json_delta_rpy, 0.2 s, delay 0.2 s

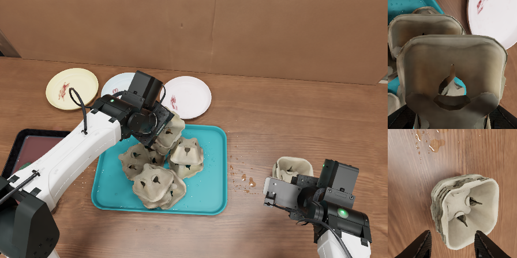R 269 -295 153, 49 2 -87, 87 -12 49, 37. L 420 64 166, 39 -24 -89, 70 -55 46, 61. Camera 51 -42 847, 47 2 -88, 7 -100 2

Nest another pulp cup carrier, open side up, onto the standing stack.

{"right": {"position": {"x": 0.8, "y": 22.7, "z": 8.9}, "rotation": {"roll": 7.7, "pitch": -0.8, "yaw": 0.4}, "grip": 0.40}, "left": {"position": {"x": -19.4, "y": -4.2, "z": 5.8}, "rotation": {"roll": -5.3, "pitch": -2.9, "yaw": -3.3}, "grip": 0.21}}
